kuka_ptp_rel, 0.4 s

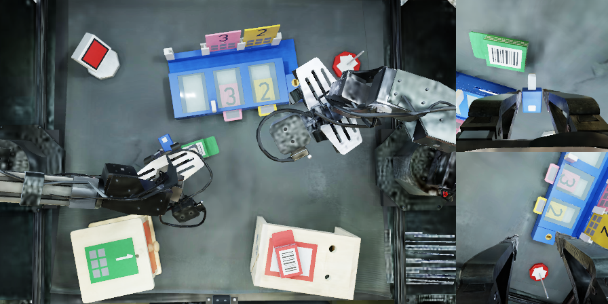R joints -20 -14 17 5 71 -51, 97 -144 227, 1 26 -97, 85 50 15, 42. L joints -8 12 21 25 65 42, 41 116 67, 38 5 -92, -43 90 -13, 25. Camera -1 1 853, 5 -2 -100, 0 -100 2

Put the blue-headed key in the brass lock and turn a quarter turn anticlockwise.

R: PTP_REL {A1 -0.06, A2 0.03, A3 -0.02, A4 0.08, A5 -0.03, A6 -0.13}
R: GRIP(41.9)
L: PTP_REL {A1 -3.90, A2 3.32, A3 -2.56, A4 13.62, A5 0.69, A6 0.49}
L: GRIP(14.4)
